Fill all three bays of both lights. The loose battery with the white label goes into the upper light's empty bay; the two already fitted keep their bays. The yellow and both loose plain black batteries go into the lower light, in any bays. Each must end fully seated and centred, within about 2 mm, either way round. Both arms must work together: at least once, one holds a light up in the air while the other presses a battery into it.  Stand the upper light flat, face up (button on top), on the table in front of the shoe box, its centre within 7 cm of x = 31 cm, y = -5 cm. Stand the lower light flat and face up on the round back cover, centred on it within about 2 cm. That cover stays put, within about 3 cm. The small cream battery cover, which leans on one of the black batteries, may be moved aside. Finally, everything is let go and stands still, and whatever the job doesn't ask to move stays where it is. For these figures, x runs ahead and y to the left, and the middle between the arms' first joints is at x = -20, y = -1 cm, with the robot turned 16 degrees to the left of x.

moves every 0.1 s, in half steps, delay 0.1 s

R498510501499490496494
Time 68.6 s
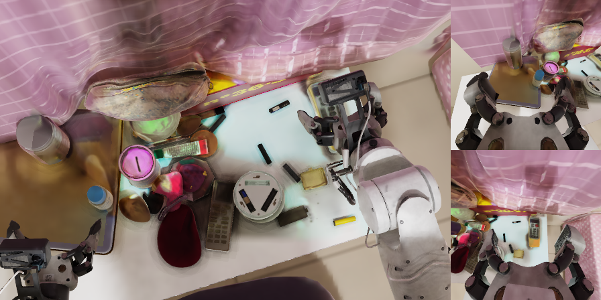C578 R545773333474557578595499533120e585767216 L431770282496528596600499504120e442744143

R495518505498482491494
R496528509498476485488
R493532511496470482491
R491536510496466482486
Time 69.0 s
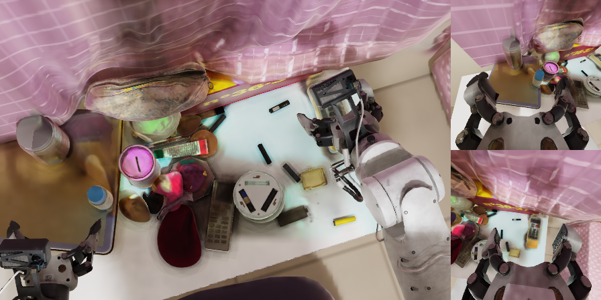C578 R542778334466561571586491549107e590765220 L431770282496528596600499504120e442744143

R493534513496466482490
R493536511496468482486
R493534511497468481491
R491536510497468481486
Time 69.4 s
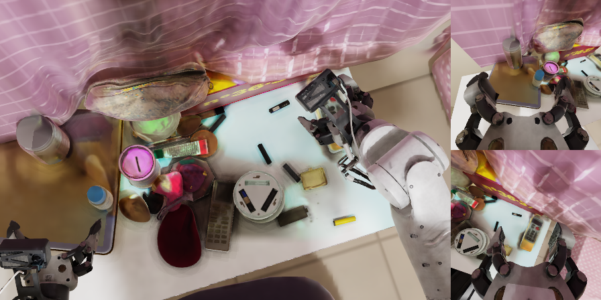C578 R540785335458567561572483567093e595763227 L431770282496528596600499504120e442744143

R491534512496468482490
R491534512496466482486
R493532513496466482491
R491534512496468482486
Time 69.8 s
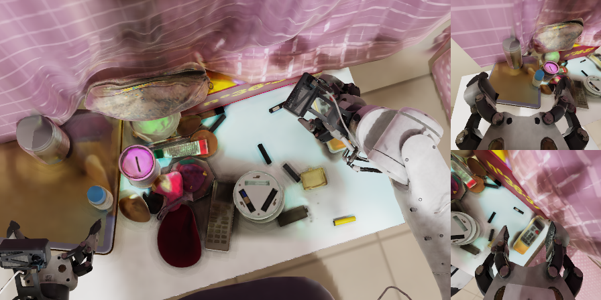C578 R538793337454575546547476585074e598759237 L431770282496528596600499504120e442744143

R491534512496468482490
R491534512496466482486
R492532514496468482491e515462560
R492532514496468482486e517458562
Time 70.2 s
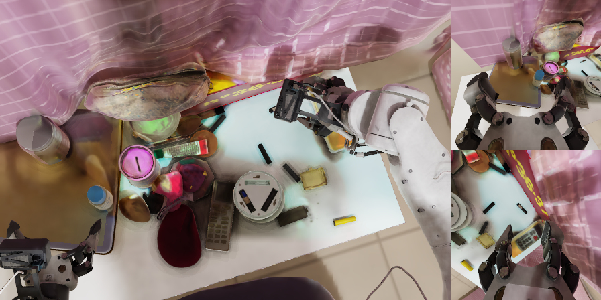C578 R535800339453582533522475594057e598755248 L431770282496528596600499504120e442744143

R497534512497466481490
R494534513499466481486
R491530512498470483491
R494518509499482489495
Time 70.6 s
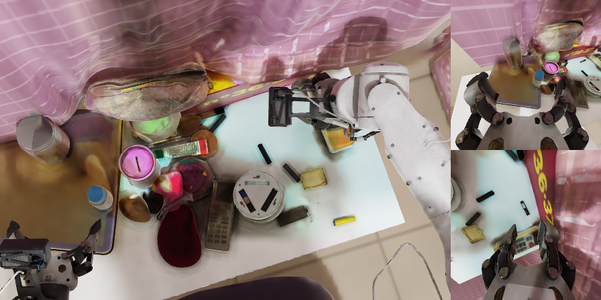C578 R533808340457588520495476597040e599748258 L431770282496528596600499504120e442744143

R502514509499484489485e509452544
R500518506499482489486e506450547
R504516509499484487492
R502514509499486489500
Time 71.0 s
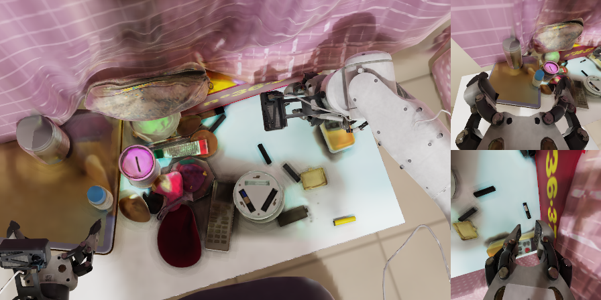C578 R533811341461591515484477596026e600740266 L431770282496528596600499504120e442744143

R498506506499492496500
R501506504500492494500
R499512504500488494500e493470527
R498514506500486492500
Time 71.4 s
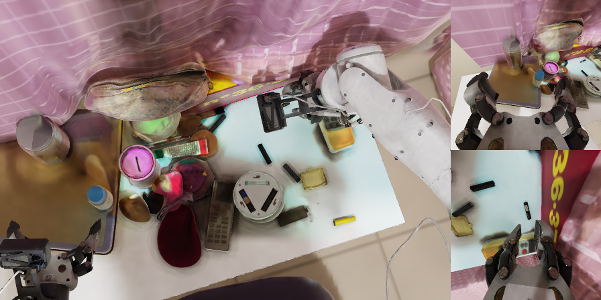C578 R532813341464593510474480594026e598735271 L431770282496528596600499504120e442744143

R502508507500492494500
hold
Re500488506
Re500490506
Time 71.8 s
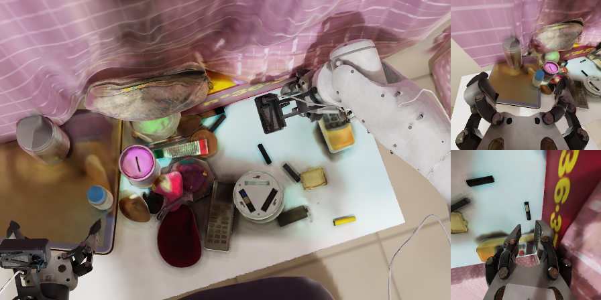C578 R532814342466594509470481593026e596732274 L431770282496528596600499504120e442744143

hold
hold
hold
hold
hold
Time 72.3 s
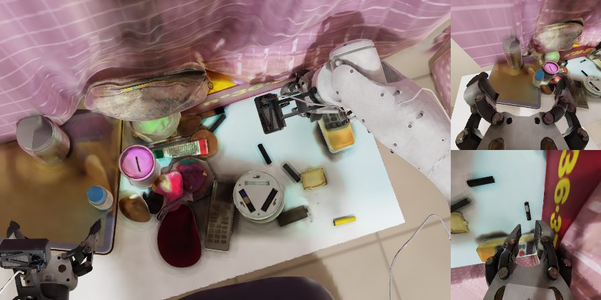C578 R532814342466594509470481593026e596731274 L431770282496528596600499504120e442744143

hold
R494504500506500502495
R488510499510500503495
R484522492506498502500
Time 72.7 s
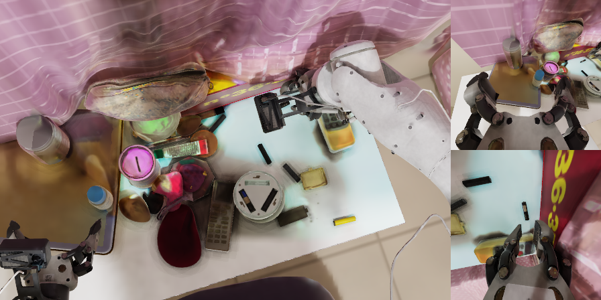C578 R531814343465593512471477593023e597731274 L431770282496528596600499504120e442744143

R484528492504498501500e496492507
R485524494504498501500e495486511
R494512498
R494510500
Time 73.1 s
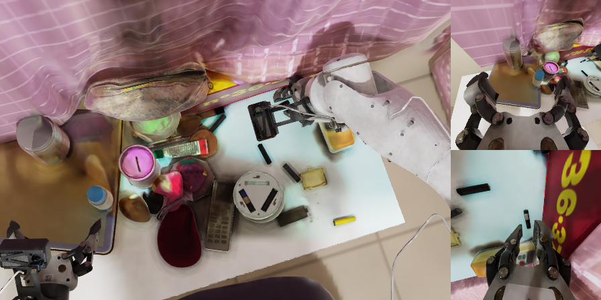C578 R529819342464592515470474592021e596731275 L431770282496528596600499504120e442744143

R491510502
R490512499
R490514499e489490510
R493512496e493486511
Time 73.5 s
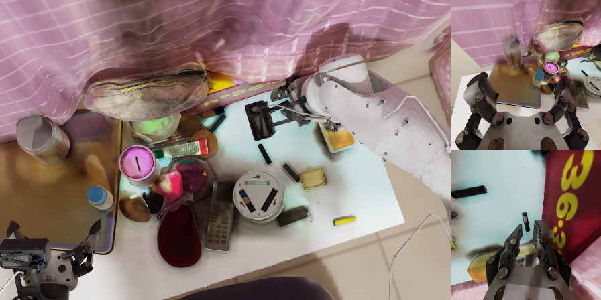C578 R527821342464592515471474592021e595731276 L431770282496528596600499504120e442744143

R500508500
R499508502
R498506501500500500479
R501504498500500500479
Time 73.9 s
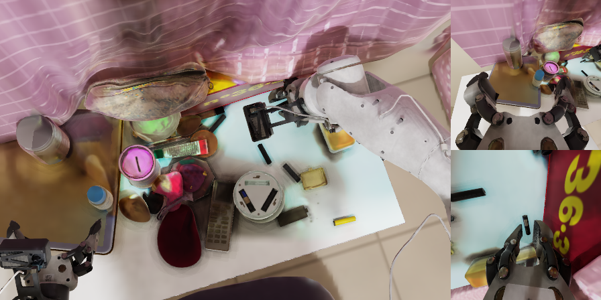C578 R526822343464592515470473592009e594730277 L431770282496528596600499504120e442744143

R501502498500500500491
R499502498500500500492
R497502497500500500492
R497502497500500500492
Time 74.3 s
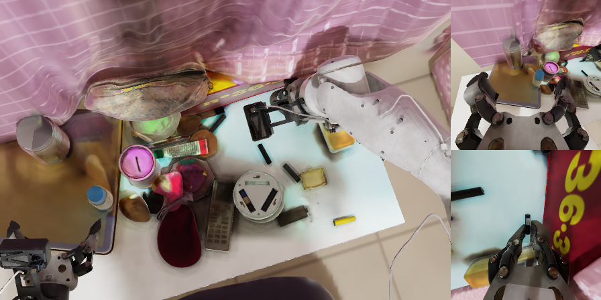C578 R527822343464592515471473592009e594730277 L431770282496528596600499504120e442744143

R499502498
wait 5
R498488491
R498476485498502499492
R495456474496506499492
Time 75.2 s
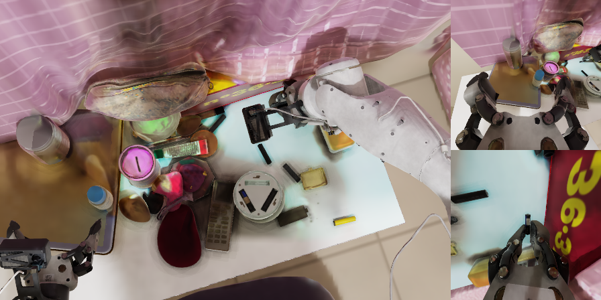C578 R526821340465592514471475592009e596729276 L431770282496528596600499504120e442744143

R491444464494508500492
R479436445491512502492
R477434432488516499492e535474493
R475448429488514499492e526478495
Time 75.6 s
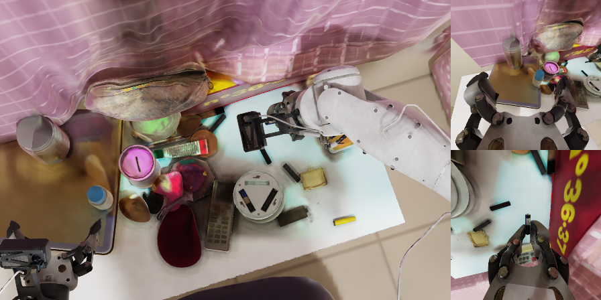C578 R523810328467594510481483597009e601727274 L431770282496528596600499504120e442744143

R481464439492512500492
R483472440490512499492
R483480440490512499492
R482486450492510500492
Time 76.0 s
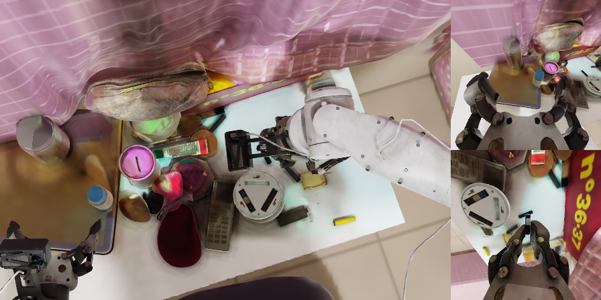C578 R519805315468595506490491599009e604725273 L431770282496528596600499504120e442744143

R487494457492508500492
R490494468494508500492
R496494484
R497496489500504500492
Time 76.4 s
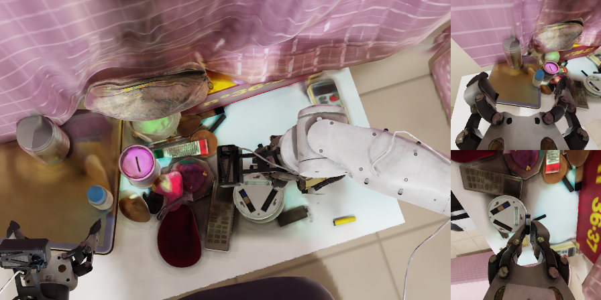C578 R517804307469595502495496600009e605726272 L431770282496528596600499504120e442744143

R495496486498506499492
R494496484
R497496489498502499492
R497498489498504499492
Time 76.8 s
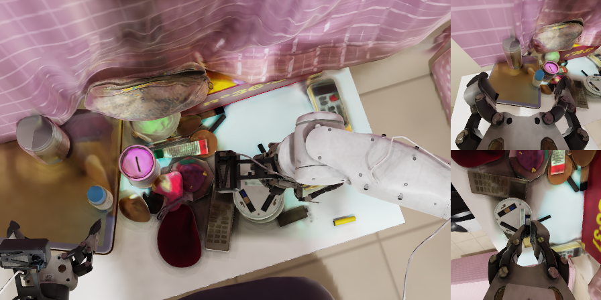C578 R516804304469595501498498600009e605727272 L431770282496528596600499504120e442744143

R496498491e500510494
R495498488498502499492
R496496493
R496496499
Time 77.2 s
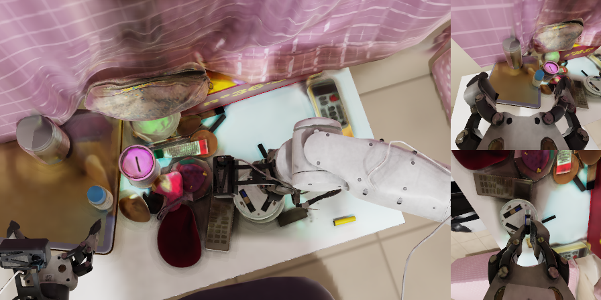C578 R516805301470595500499500600009e605728271 L431770282496528596600499504120e442744143

R499496504
R498496506
R500496506
R500496506
R501496504
R501498504
R501498504
hold
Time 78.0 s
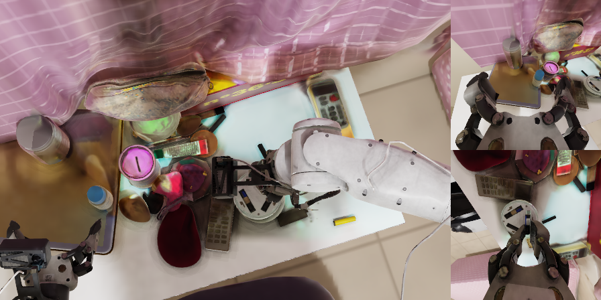C578 R515804301470595500500499600009e605728271 L431770282496528596600499504120e442744143

hold
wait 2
R500514500499500502492
R499528502499498504492
R502530499
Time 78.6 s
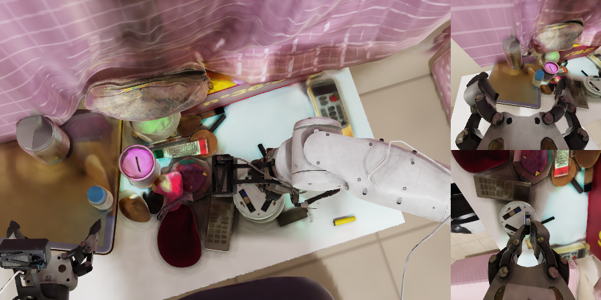C578 R515805302468595501499499600009e605728271 L431770282496528596600499504120e442744143

R501522496
R499512496
R502508494
R499506496500500500514
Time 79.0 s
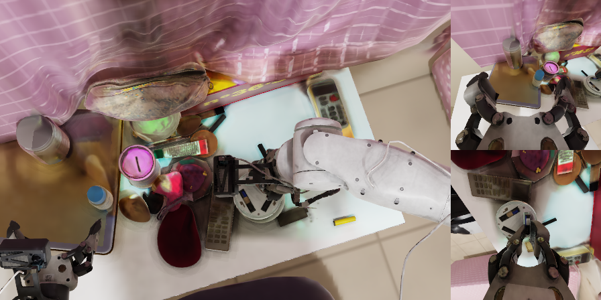C578 R515809302468595500499499600009e605729271 L431770282496528596600499504120e442744143

R499504496500500500505
R501504496
R499502496
hold
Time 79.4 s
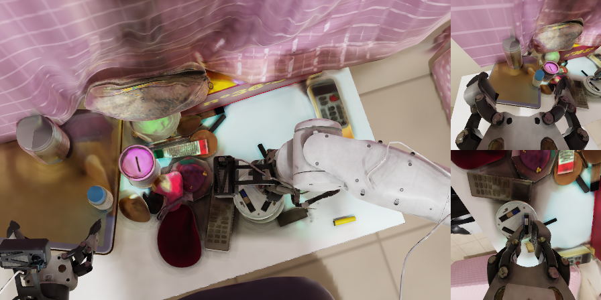C578 R515809302468595500499499600013e604729271 L431770282496528596600499504120e442744143

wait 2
R498492499500500494500
R496484499499502487500
R489482501501502488493
R489486501501500490493
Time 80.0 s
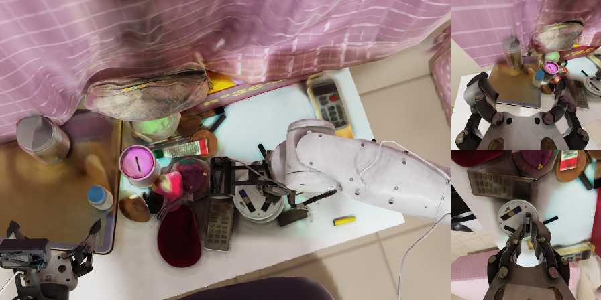C578 R515807301475597500500500600009e602729272 L431770282496528596600499504120e442744143

R494496500
R497504505
R499510504
R499512502
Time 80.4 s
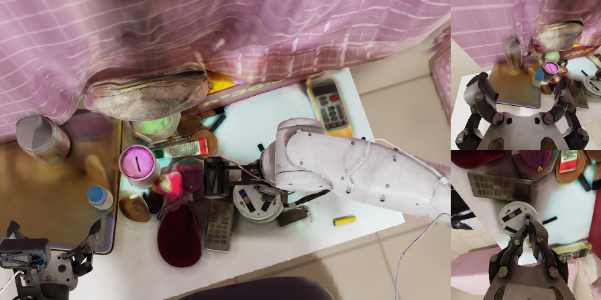C578 R514808302477597500500500600003e600730274 L431770282496528596600499504120e442744143

R500514500
R500514500
R502514501
R502514501
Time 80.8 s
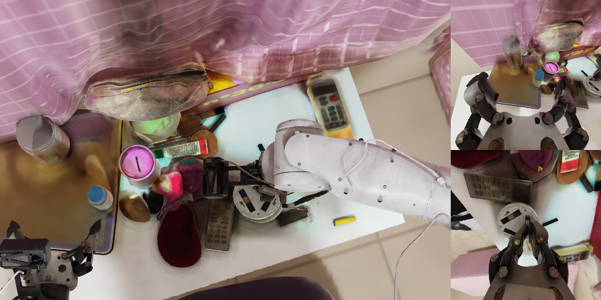C578 R514810302477597500500500600003e599730274 L431770282496528596600499504120e442744143

R502510499
R502506499
R502504499
R502504501
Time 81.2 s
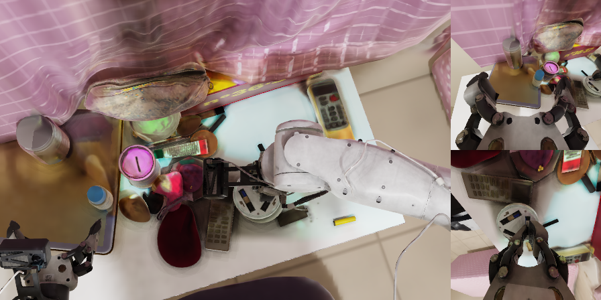C578 R514811302477597500500500600003e600730273 L431770282496528596600499504120e442744144

R502504499
R502504499
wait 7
R504488499 L512502503493504502493
R504472501499502502500 L523502506485508502493
R507452506497508512510 L536496514481512503495
R509440513496514522510 L542496515478514505500
R518438517497518528518 L547494517475516508500
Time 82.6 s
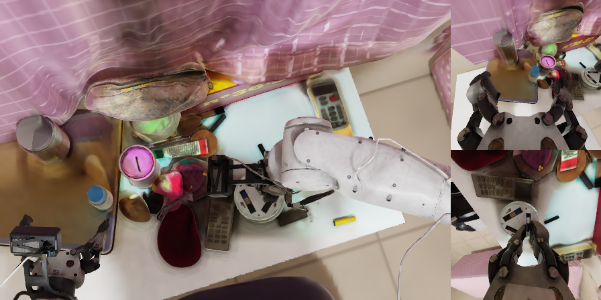C578 R516804302470595499505503600012e605728271 L437772283502543590600501497114e439748149

R521438514494522531513 L553496520473518507500
R526440513492524531519 L556492523473518507500
R526442513492522531513 L556492523473518507500
R526442513494522531519 L554490523474518505500
